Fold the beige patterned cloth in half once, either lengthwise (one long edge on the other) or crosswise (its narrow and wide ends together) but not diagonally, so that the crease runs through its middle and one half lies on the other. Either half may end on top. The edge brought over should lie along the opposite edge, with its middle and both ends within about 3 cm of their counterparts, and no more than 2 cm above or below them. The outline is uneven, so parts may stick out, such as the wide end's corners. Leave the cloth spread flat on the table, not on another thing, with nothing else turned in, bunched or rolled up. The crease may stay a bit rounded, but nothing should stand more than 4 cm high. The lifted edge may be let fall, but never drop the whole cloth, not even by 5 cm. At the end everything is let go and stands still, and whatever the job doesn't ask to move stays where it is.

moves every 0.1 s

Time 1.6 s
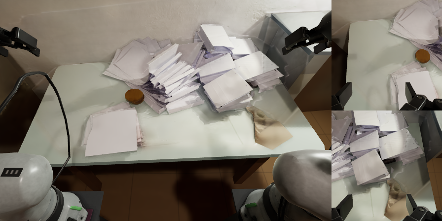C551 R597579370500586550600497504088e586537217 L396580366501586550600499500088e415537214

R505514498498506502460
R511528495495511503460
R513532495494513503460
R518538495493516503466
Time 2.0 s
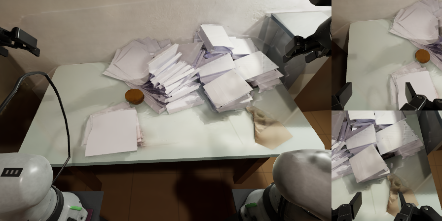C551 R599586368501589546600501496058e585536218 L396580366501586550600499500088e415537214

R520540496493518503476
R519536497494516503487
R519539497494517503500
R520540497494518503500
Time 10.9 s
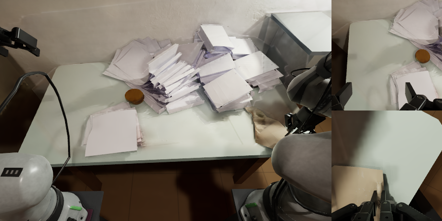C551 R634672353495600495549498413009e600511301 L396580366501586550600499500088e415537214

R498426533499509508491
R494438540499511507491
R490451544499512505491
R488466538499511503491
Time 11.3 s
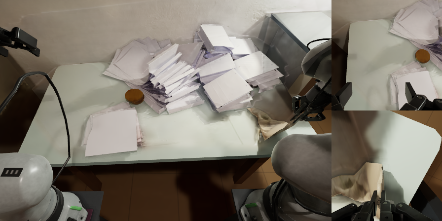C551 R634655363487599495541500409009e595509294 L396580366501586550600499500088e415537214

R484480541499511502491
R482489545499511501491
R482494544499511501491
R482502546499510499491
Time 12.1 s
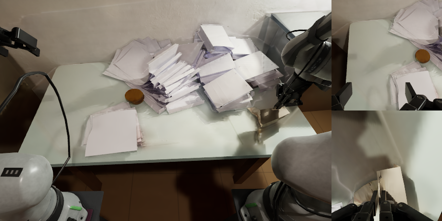C551 R626660384489599496526499404009e598513307 L396580366501586550600499500088e415537214

R488522533502507495491
R491518527501506495491
R494516520501505495491
R497518512500504496491
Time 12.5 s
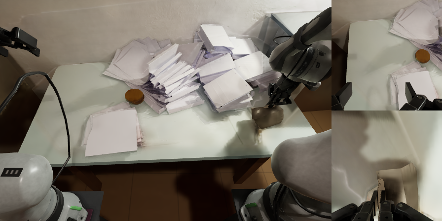C551 R623666390493600498522500403009e599516315 L396580366501586550600499500088e415537214

R498514510500503496491
R498507511501503497491
R498500513502503497491
R498497514502503497491
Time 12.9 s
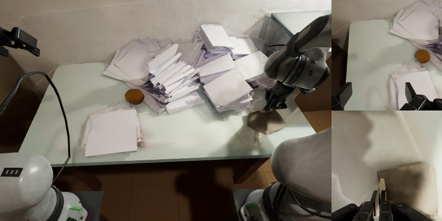C551 R623673390495600498521499402009e600519320 L396580366501586550600499500088e415537214

R498496514502502497491
R498496514502502497491
R498494513502502497491
R498492512502502498491
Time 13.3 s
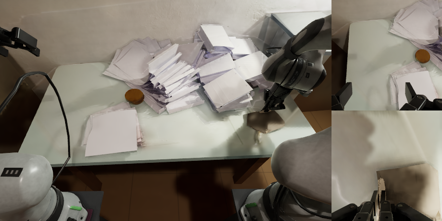C551 R623675391496600498521499402009e601520321 L396580366501586550600499500088e415537214

R499490511501502498491
R499489511501502498491
R499489511501502498491
R498489510501502499491
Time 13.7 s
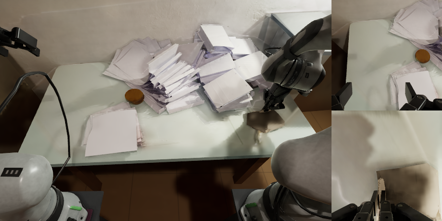C551 R623675392497600498521499402009e600520322 L396580366501586550600499500088e415537214

R498490508
R499491504
R499493501
R498495498
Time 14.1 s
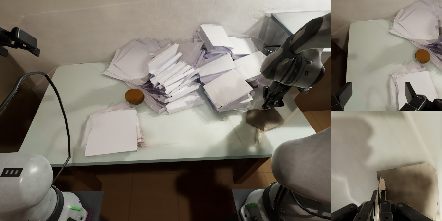C551 R623673395498600500519500402009e600520322 L396580366501586550600499500088e415537214

R498495497
R498497497
R498498497
R498499497
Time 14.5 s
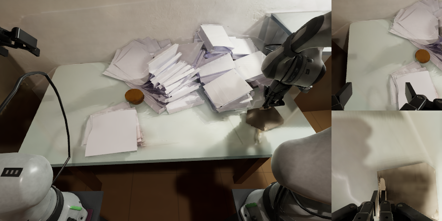C551 R623672395497600499519500402009e600520321 L396580366501586550600499500088e415537214

R499500497
R499501498
R499501498
R499501498
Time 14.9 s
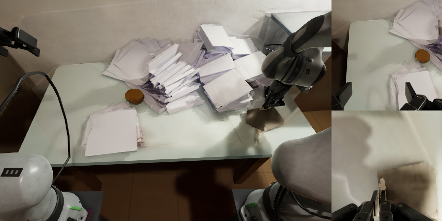C551 R623672394497600499519499402009e600520321 L396580366501586550600499500088e415537214

hold
hold
hold
hold
hold
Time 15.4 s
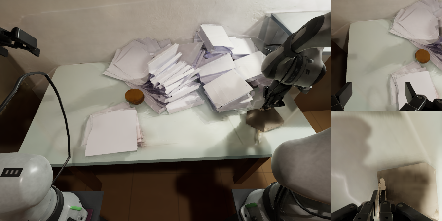C551 R623672394497600498519499402009e600520321 L396580366501586550600499500088e415537214

R501500501501500500521
R501500501501500500521
R501500501501500500520
R501500501501500500510
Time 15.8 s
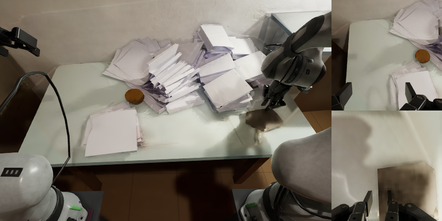C551 R622672394497600499519499402029e600519320 L396580366501586550600499500088e415537214

hold
hold
hold
hold
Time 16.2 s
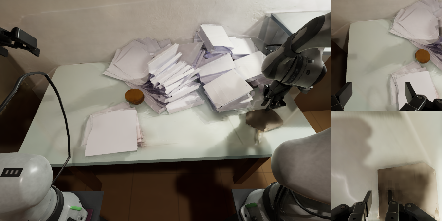C551 R623672394497600499519500402030e600519320 L396580366501586550600499500088e415537214

hold
hold
hold
hold
R500483499500500500540
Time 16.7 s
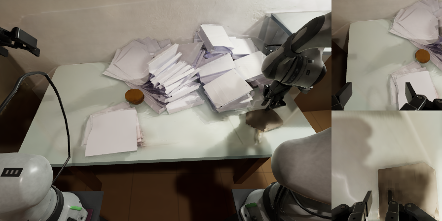C551 R623672394497600499519500402031e599519319 L396580366501586550600499500088e415537214

R501466498500500500540
R502444491500500500540
R504429483499500500540
R507421471499500500535
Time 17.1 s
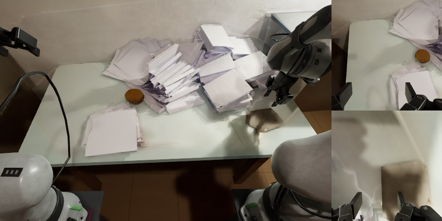C551 R623659394497600501519501402067e597514311 L396580366501586550600499500088e415537214

R510420462499500500526
R509443466498500500516
R505467474498500499506
R502488484
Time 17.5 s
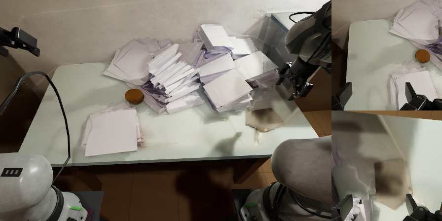C551 R626641387497600502519502402088e592509294 L396580366501586550600499500088e415537214

R501500490
R502504494497499500500
R502503496
R503501498
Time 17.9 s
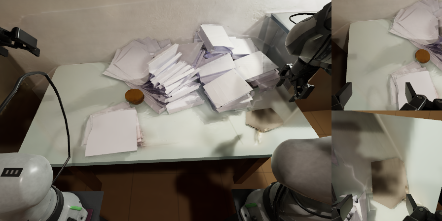C551 R626642385497600501519501402088e591509292 L396580366501586550600499500088e415537214

R502501500
R501500502
R500500503
R500500504
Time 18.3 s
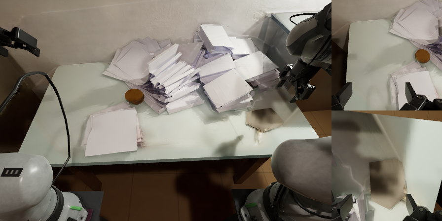C551 R626642384497600500520500402088e592509292 L396580366501586550600499500088e415537214

R500500503
R500500503
hold
hold
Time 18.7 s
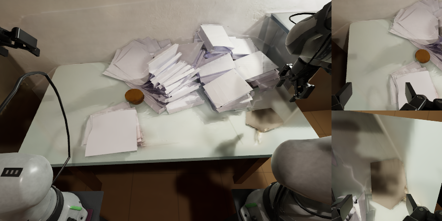C551 R626642385497600499520500402088e592509293 L396580366501586550600499500088e415537214

hold
hold
hold
hold
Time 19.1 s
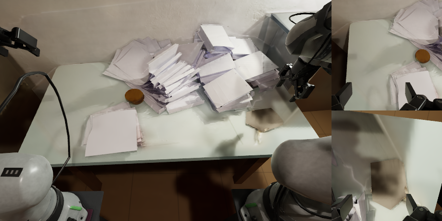C551 R626642385497600499520500402088e592509293 L396580366501586550600499500088e415537214

hold
hold
hold
hold
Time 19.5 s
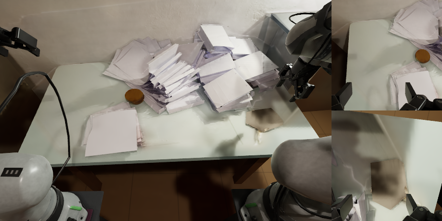C551 R626642385497600499520500402088e592509293 L396580366501586550600499500088e415537214

hold
hold
hold
hold
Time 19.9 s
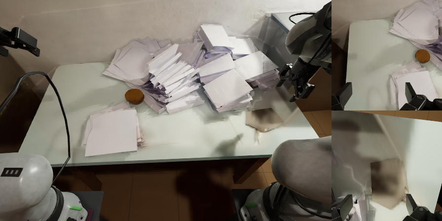C551 R626642385497600499520500402088e592509293 L396580366501586550600499500088e415537214

done
